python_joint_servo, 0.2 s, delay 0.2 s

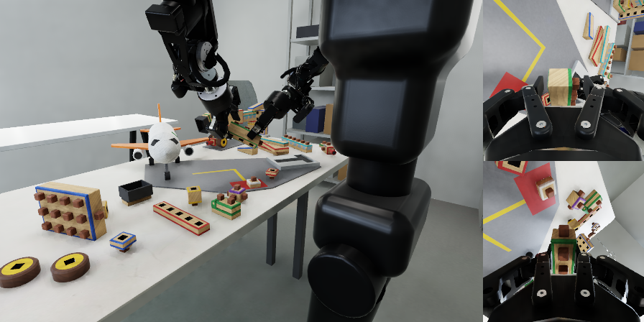R joints 74 -28 -19 87 110 -5 -16, 330 0 136, 11 80 -59, -69 48 53, 32. L joints -93 27 40 -93 3 -7 -9, 369 33 164, 25 -69 -68, 8 -69 72, 59. Camera -131 587 296, 62 -73 -29, -77 -64 0
right.servo_j([1.295, -0.492, -0.336, 1.522, 1.926, -0.091, -0.283])
right.gripper.move(0.032)
left.servo_j([-1.627, 0.466, 0.697, -1.620, 0.046, -0.130, -0.149])
left.gripper.move(0.059)

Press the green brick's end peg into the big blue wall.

right.gripper.move(0.000)
left.servo_j([-1.602, 0.428, 0.689, -1.587, 0.039, -0.120, -0.151])
left.gripper.move(0.055)
